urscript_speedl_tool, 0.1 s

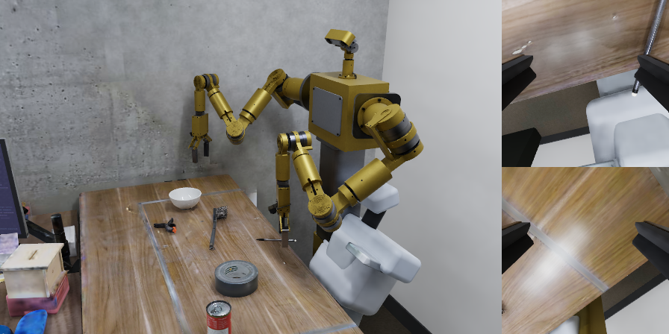R -239 746 2132, -2 100 0, 43 1 90, 91. L 118 842 1520, 3 100 0, -4 0 100, 90. Camera 883, 0 34 94, 100 0 0

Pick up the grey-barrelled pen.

speedl(in_tool([0.000, 0.000, 0.000, 0.00, 0.00, 0.00]), a=5) # right
rq_move(0) # right
speedl(in_tool([-0.029, 0.191, 0.026, 0.01, 0.11, 0.29]), a=5) # left
rq_move(2) # left
